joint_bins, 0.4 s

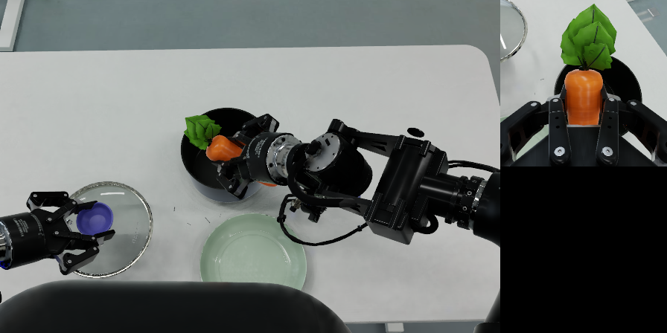R joints 79 -23 -6 86 79 -23 1, 434 -2 172, 39 58 -72, 89 -43 14, 40. L joints -45 66 -2 -104 -64 -2 11, 326 202 133, 43 -63 -64, 82 57 0, 58. Camera 78 -50 924, 40 1 -91, 2 -100 0

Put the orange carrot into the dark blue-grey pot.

103 158 155 97 164 142 188 0 128 128 128 128 128 128 128 49
